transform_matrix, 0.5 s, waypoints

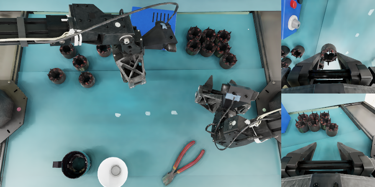R 95 -256 43, 90 -22 -38, -25 -97 -1, 60. L 107 36 105, 0 0 -100, -94 -34 0, 46. Camera -129 3 677, 28 0 -96, 0 -100 0
right matrix: 0.370 -0.245 0.896 0.095 -0.100 -0.969 -0.224 -0.256 0.923 -0.006 -0.384 0.043; gripper: 0.060
left matrix: 0.343 -0.939 -0.004 0.107 -0.939 -0.343 0.001 0.036 -0.002 0.004 -1.000 0.105; gripper: 0.046

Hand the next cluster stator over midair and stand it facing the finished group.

right matrix: 0.330 -0.067 0.942 0.051 -0.034 -0.998 -0.059 -0.198 0.943 -0.013 -0.332 0.064; gripper: 0.064
left matrix: 0.338 -0.941 0.002 0.083 -0.941 -0.338 -0.016 -0.005 0.016 0.003 -1.000 0.110; gripper: 0.020
